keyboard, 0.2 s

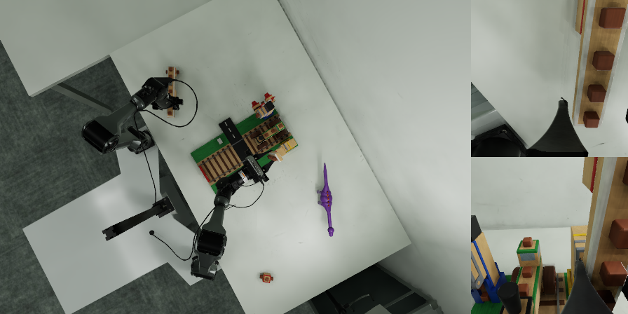R 147 1187 55, 82 13 55, 55 6 -83, 31. L -279 1256 266, -1 100 -8, 100 1 -1, 55. Camera 1331, 0 100 4, 100 0 0

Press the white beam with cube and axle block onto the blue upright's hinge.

R> a2 r14 s2 i3 q1 j3 x31 L> f5 k1
